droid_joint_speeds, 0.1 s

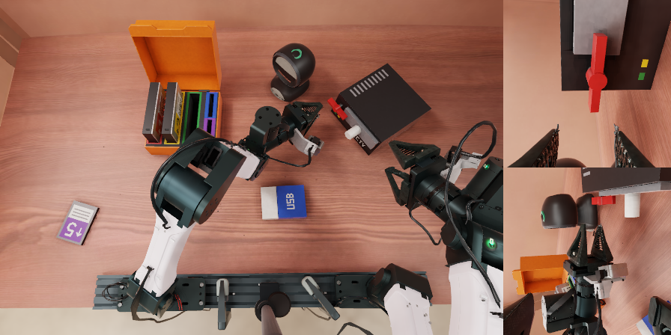R joints -24 45 35 -33 -41 58, 257 -247 212, 78 37 -51, -46 -22 -86, 72. L joints -35 136 66 59 21 92, 439 -130 82, 55 -82 -17, -12 12 -99, 37. Camera 58 28 787, 31 1 -95, -1 -100 -2

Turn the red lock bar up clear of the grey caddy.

[0.00, 0.00, 0.00, 0.00, 0.00, 0.00, 0.21, 0.02, -0.01, -0.02, 0.01, 0.05, -0.02, 0.59]
